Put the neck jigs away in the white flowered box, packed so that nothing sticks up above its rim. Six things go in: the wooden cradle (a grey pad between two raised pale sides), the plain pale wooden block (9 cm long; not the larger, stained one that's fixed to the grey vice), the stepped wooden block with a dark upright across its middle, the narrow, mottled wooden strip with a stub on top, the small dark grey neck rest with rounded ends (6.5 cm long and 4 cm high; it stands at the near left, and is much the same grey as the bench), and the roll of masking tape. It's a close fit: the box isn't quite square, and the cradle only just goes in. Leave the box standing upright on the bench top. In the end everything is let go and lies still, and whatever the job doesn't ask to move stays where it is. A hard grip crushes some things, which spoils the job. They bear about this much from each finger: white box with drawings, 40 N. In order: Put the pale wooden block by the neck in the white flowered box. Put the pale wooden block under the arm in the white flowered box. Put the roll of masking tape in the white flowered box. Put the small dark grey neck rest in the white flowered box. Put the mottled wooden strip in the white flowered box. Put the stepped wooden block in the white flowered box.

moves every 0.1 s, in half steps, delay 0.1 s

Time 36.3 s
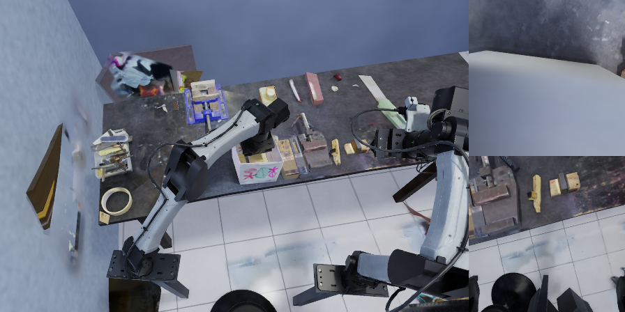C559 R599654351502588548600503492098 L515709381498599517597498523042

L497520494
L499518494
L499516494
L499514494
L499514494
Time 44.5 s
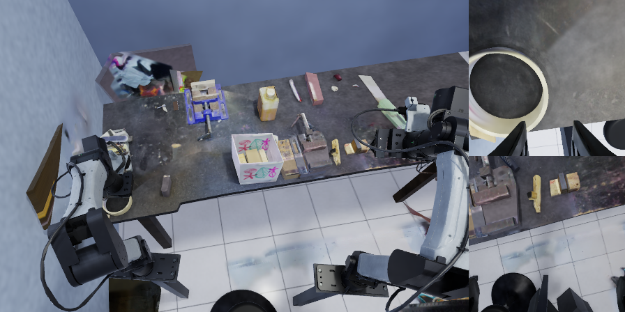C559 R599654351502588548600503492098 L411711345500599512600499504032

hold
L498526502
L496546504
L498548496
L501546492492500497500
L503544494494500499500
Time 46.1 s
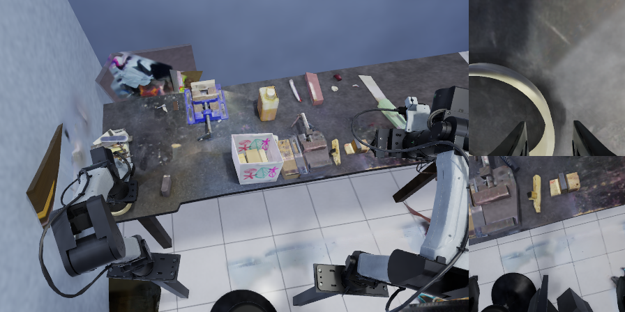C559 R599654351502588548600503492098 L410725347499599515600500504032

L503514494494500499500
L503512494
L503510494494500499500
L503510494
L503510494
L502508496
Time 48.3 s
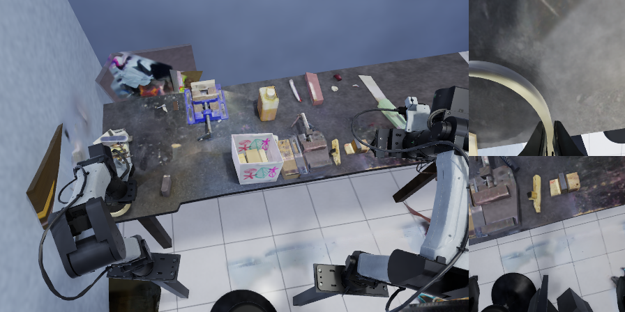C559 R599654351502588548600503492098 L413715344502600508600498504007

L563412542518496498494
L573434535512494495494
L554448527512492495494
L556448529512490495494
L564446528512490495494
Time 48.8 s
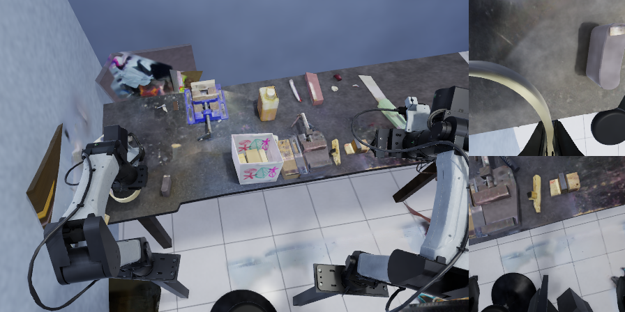C559 R599654351502588548600503492098 L425705349503599512600497502007

L578440531513492493494
L556450525510490495494
L556454523508490495494
L564454524507490495494
L576448529508492495494
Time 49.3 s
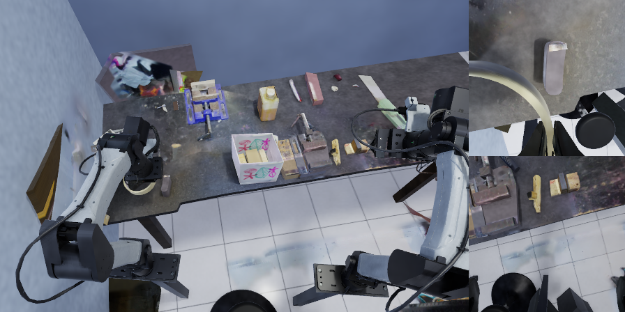C559 R599654351502588548600503492098 L438698352506598516600493502007

L554456523508490497494
L552456523506490497494
L558454523506490497494
L574448527508492497494
L554456521508492497494
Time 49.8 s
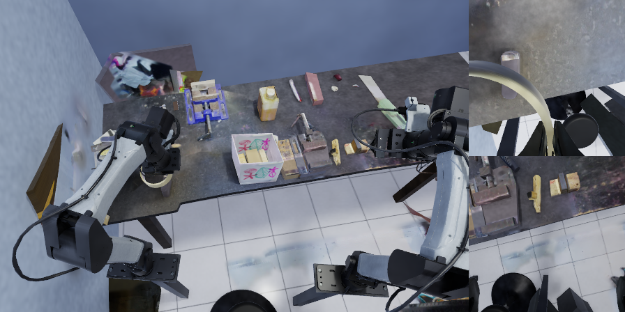C559 R599654351502588548600503492098 L452692356509598517599490503007

L554456521508492497494
L560454523506492497494
L574448527508494497494
L554458521508492497494
L556462521508492497494
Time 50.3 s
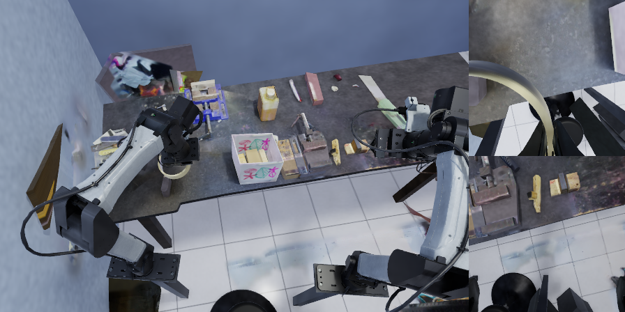C559 R599654351502588548600503492098 L467685360512597520599487504007

L562462522508492497494
L578460527508494495494
L557466519506494497494
L559470519506494497494
L568472522508494497494
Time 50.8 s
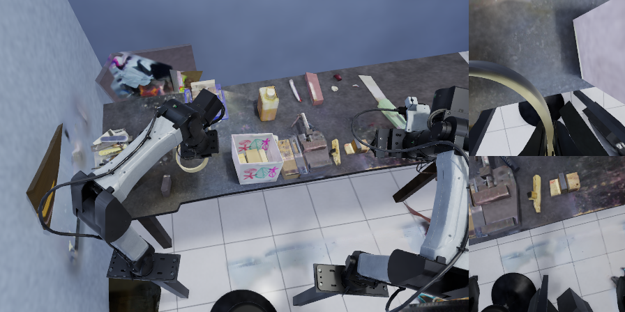C559 R599654351502588548600503492098 L478682363513597521599486505007

L582472525508496495494
L561478519506494497494
L559480519506494497494
L566482522508494497494
L582484523508496495494
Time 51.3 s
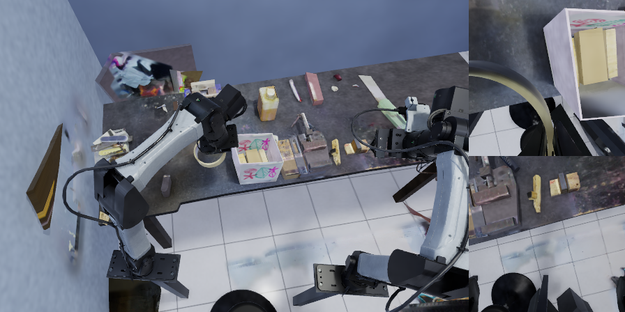C559 R599654351502588548600503492098 L492681367515596522598483506007

L561488517508496497494
L561488517508496497494
L568484522508496495494
L578486523508496495494
L561490517506496497494
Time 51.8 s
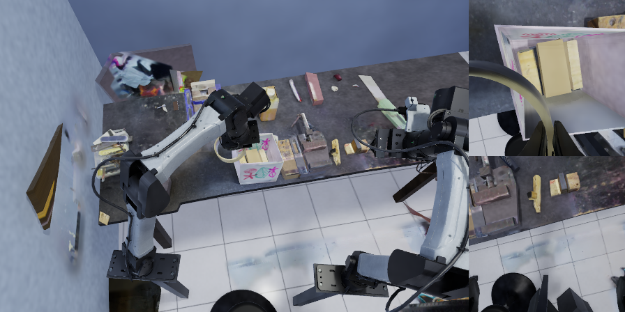C559 R599654351502588548600503492098 L509681372518595525598480505007

L551490515506496499494
L545484514506496497494
L545484514508496497494
L537488511506498497494
L531488509506498499494
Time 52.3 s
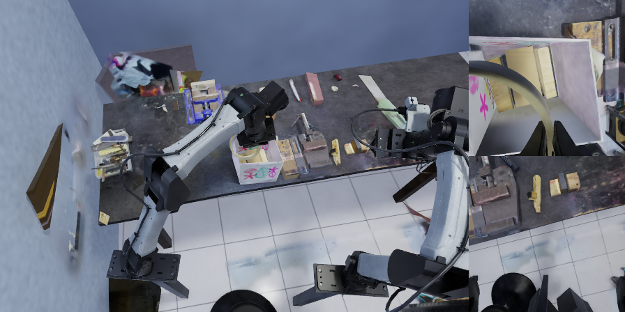C559 R599654351502588548600503492098 L518682374519595526598479506007

L526488506506498499494
L524486506506498499494
L522488504
L520488506
L520490506
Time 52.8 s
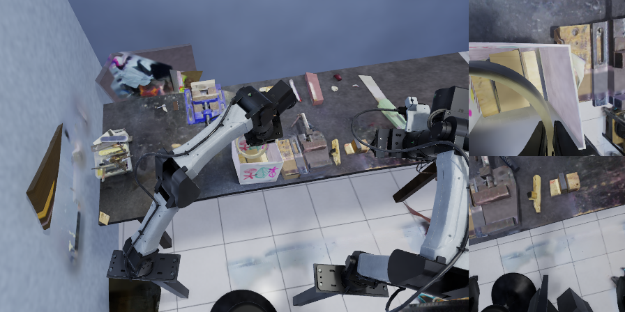C559 R599654351502588548600503492098 L523682376519594527597478507007

L516490503
L512490503506500499494
L506488501
L504488500
L504486500
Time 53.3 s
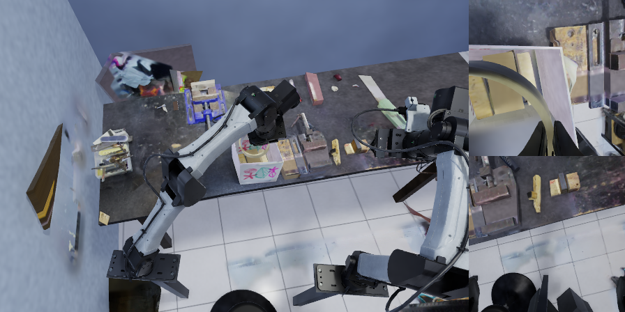C559 R599654351502588548600503492098 L525683376519594527597478507007

L504488500
L504488500
L502492500
L500492500
L500494500
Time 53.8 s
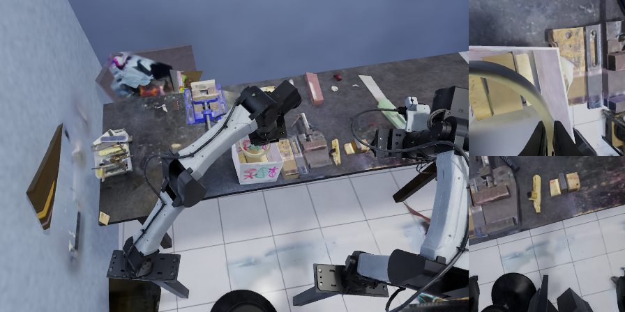C559 R599654351502588548600503492098 L525682376519594529597478506007

hold
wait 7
L500520502496500502494
L500544502492500503494
L498568502488500505494
L494576499483502507494
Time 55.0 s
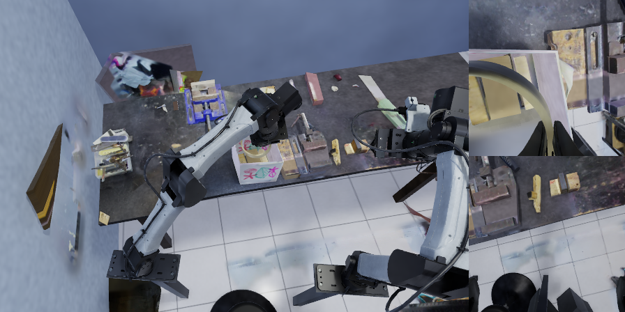C559 R599654351502588548600503492098 L526688377517595527598480507007

L492568499484502505494
L494560499486502503494
L492556499488502503494
L490552501488502503494
L488546503488502503494
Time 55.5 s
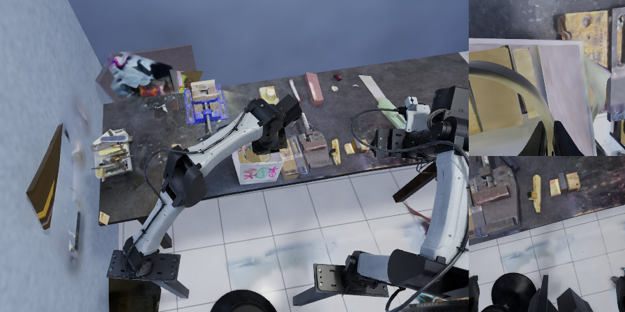C559 R599654351502588548600503492098 L527698376515596522598483507007

L488542503488502503494
L490542503488502503494
L490542503490502505494
L490546503490500505494
L490552503488500505494
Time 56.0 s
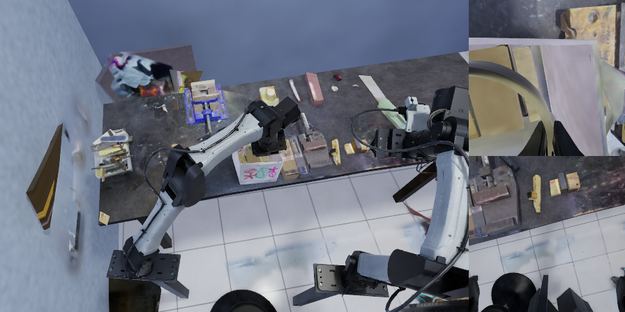C559 R599654351502588548600503492098 L527701376515597520598483507007

L488556503487500507494
L488556503487500507494
L488552503487500507494
L488546503488502505494
L488540503490500505494
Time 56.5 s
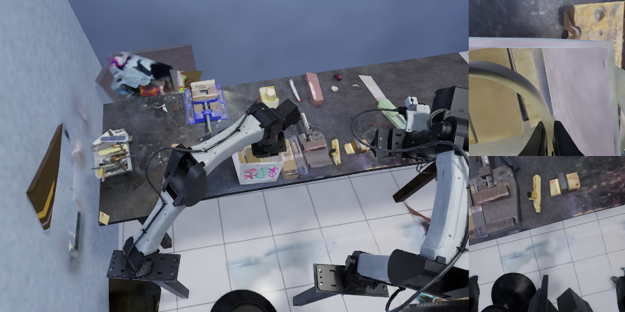C559 R599654351502588548600503492098 L527703376514597519598484507007

L488538503490500505494
L488536503490500505494
L488536503490500505494
L490530503492500503494
L492518499
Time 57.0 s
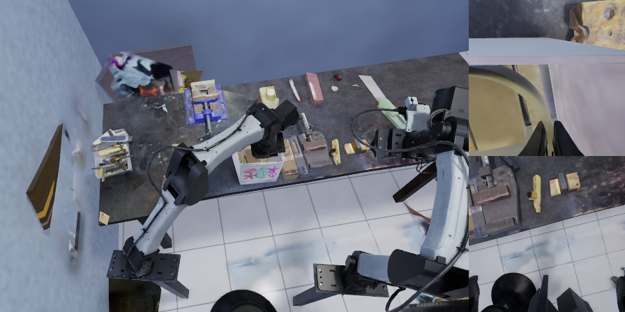C559 R599654351502588548600503492098 L526707376513598516599486508007

L498506498
hold
hold
L502500502500500500514
L502500502502500500512
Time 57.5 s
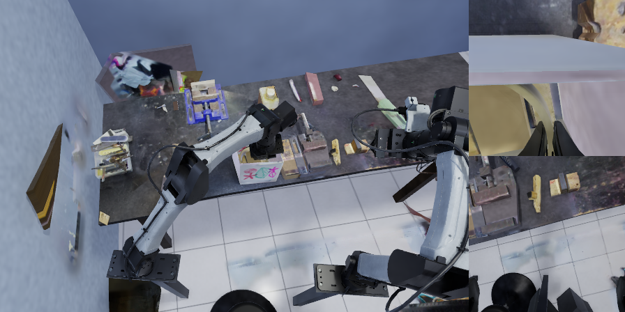C559 R599654351502588548600503492098 L525708376512598514599486508009

L502498502502500500508
hold
hold
hold
hold
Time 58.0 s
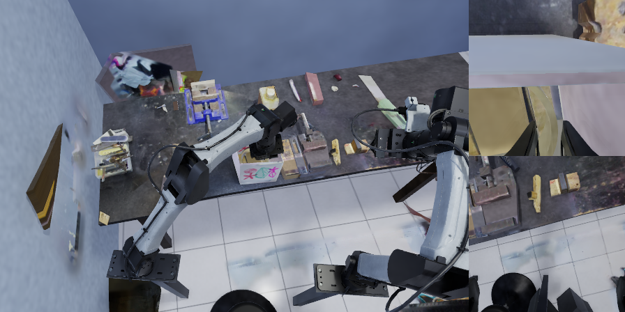C559 R599654351502588548600503492098 L525708376512598514599487508018

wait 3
L500454502508500495500
L502410500515500491500
L490374497517494489500
L478350494519488488500
L453370488513476487540
L433394484507464489540
L430428480499466494540
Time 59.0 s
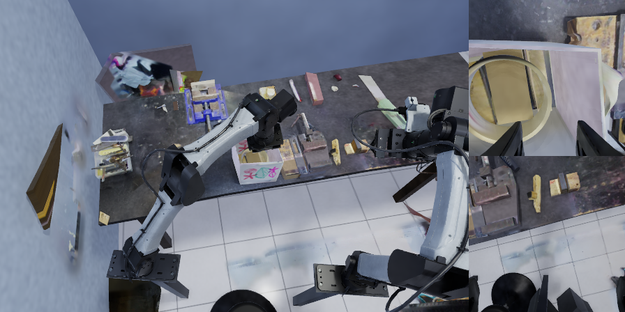C559 R599654351502588548600503492098 L522692376515597521598482512048

L417456481492460497531
L407472482488456501519
L417474481490460499505
L418470479492458497500
L412474474492456497500
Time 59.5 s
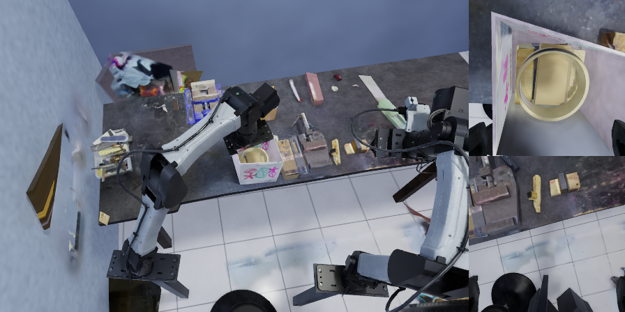C559 R599654351502588548600503492098 L508687373510598519593484534088

L424478477494462499500
L422488477494460499500
L416498474492458499500
L422498475492462501500
L426500479496460500500
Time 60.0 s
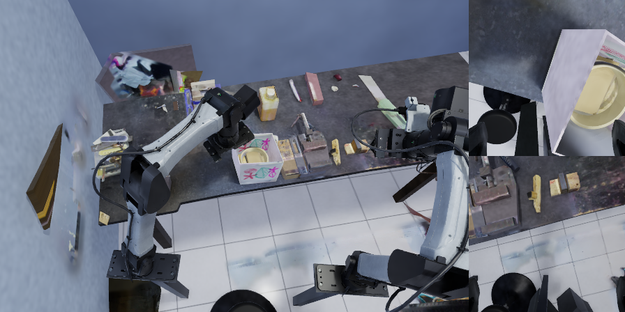C559 R599654351502588548600503492098 L492688370503599513581490558088

L424508477496458500500
L428508480498462500500
L425510481498458500500
L422512479498456502500
L428512478498460502500
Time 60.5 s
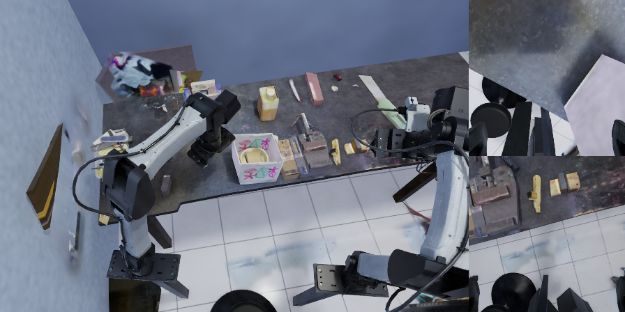C559 R599654351502588548600503492098 L478693366498600509565495576088

L426512479500460502500
L422516477502458504500
L428514480502462504500
L426516479501460506500
L420520479501458506500
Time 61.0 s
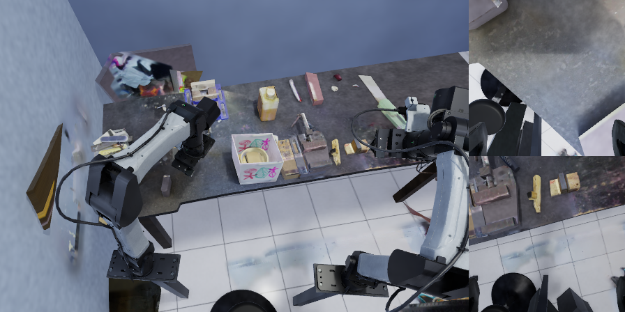C559 R599654351502588548600503492098 L466697364493600506548498588088

L428516478499462506500
L426516477501460506500
L430516478503462506500
L430516478501464506500
L451508482503474506500
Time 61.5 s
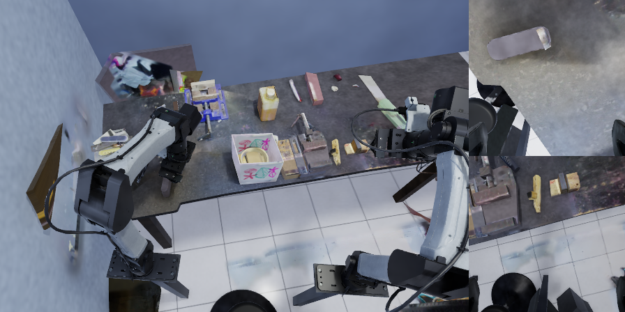C559 R599654351502588548600503492098 L451703361488599501524502597088

L459506484504478504500
L461506483504478504500
L459506482504478504500
L465506483504482504500
L469504485504484504500
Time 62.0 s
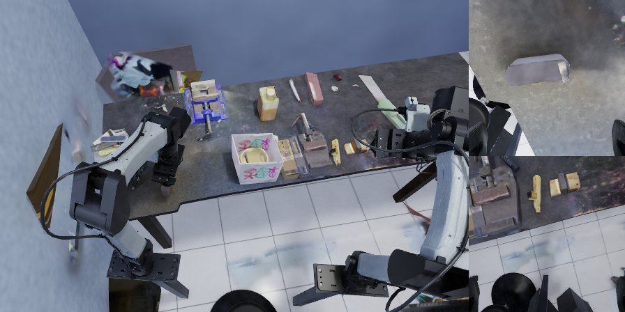C559 R599654351502588548600503492098 L446705360485599500514502599088

L471502485504486504500
L473500486504486504500
L473500486504486502500
L473502486504486502500
L479500486502488502500
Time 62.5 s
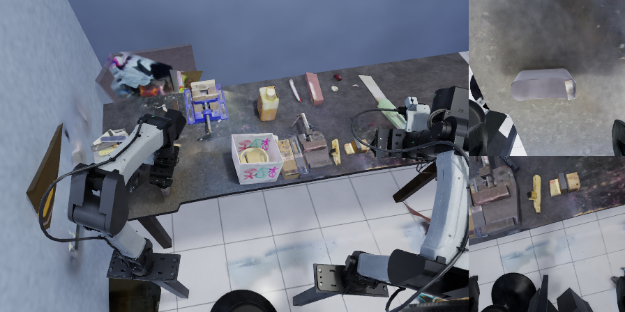C559 R599654351502588548600503492098 L442707359484599499508502600088

L485498487502492502500
L489496487502494502500
L489496487502494502500
L489496487502494502500
L489496487502494502500
L491496491
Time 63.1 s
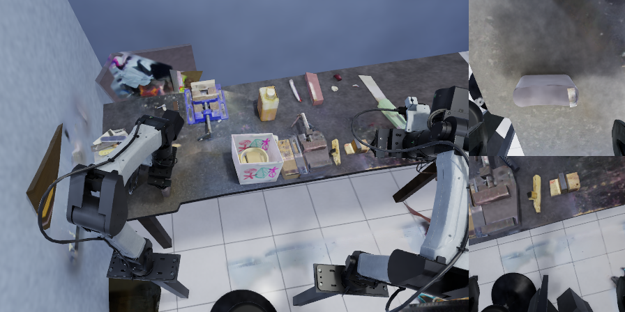C559 R599654351502588548600503492098 L440707359483599499505502600088

L494498495
L498500496
hold
hold
hold
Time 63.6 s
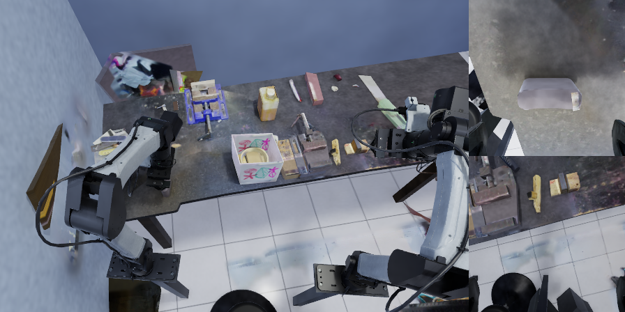C559 R599654351502588548600503492098 L440707358483598499503501600088

hold
L500524500
L498544500
L496554498
L494548497496502500500
L496534498
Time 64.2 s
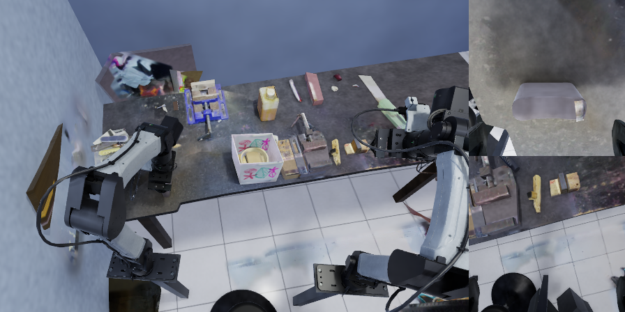C559 R599654351502588548600503492098 L439713358483599501502499600088

L498532498494504501500
L500534498494504501500
L498536496494504501500
L498534496494504501500
L500530498494504501500
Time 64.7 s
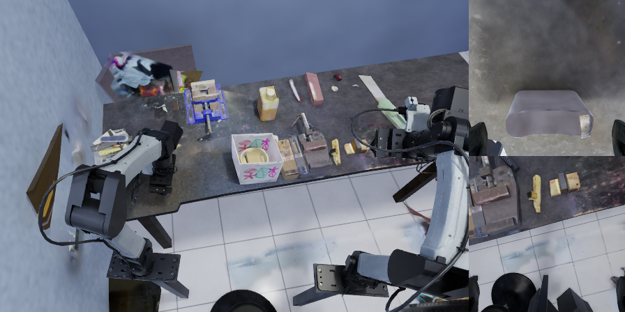C559 R599654351502588548600503492098 L439717358483599502502498600088

L500530498492504501500
L498526496492504501500
L498524496494504501500
L500522498494504501500
L500518498494504501500
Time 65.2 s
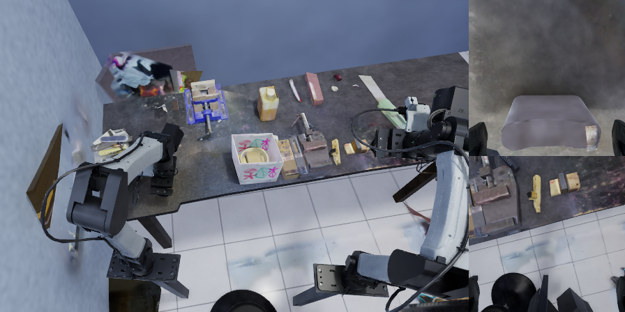C559 R599654351502588548600503492098 L439720358483599502502498600088

L500516498494504501500
L500514498494504501500
L500514498494504501500
L500514498494504501500
L500514498494504501500
L500510498
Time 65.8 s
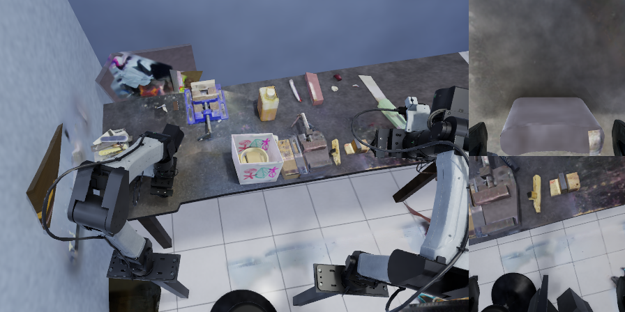C559 R599654351502588548600503492098 L439721357483599501502500600088

L500504500
L500502500500502500460
L500500500500500500460
L500500500500500500460
L500500498500500500460
